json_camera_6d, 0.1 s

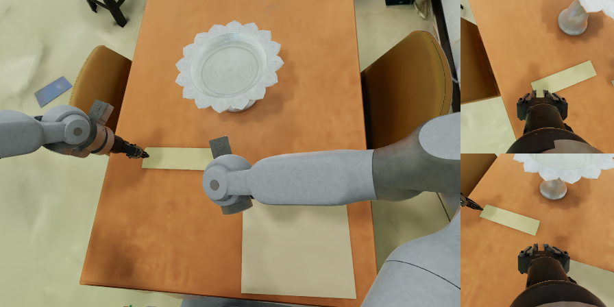R 14 63 846, 7 4 100, 96 -27 -5, 19. L -267 2 936, 32 19 93, 87 33 -37, 24. Camera 849, -18 -37 -91
{"right": {"position": [0.014, 0.063, 0.846], "rotation": [-0.263, -0.963, 0.059, 0.962, -0.266, -0.054], "gripper": 0.019}, "left": {"position": [-0.267, 0.002, 0.936], "rotation": [0.375, -0.925, 0.066, 0.871, 0.327, -0.366], "gripper": 0.024}}

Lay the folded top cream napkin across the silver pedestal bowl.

{"right": {"position": [0.027, 0.088, 0.829], "rotation": [-0.360, -0.931, 0.060, 0.933, -0.361, -0.002], "gripper": 0.020}, "left": {"position": [-0.259, -0.001, 0.929], "rotation": [0.446, -0.895, 0.016, 0.824, 0.404, -0.398], "gripper": 0.035}}
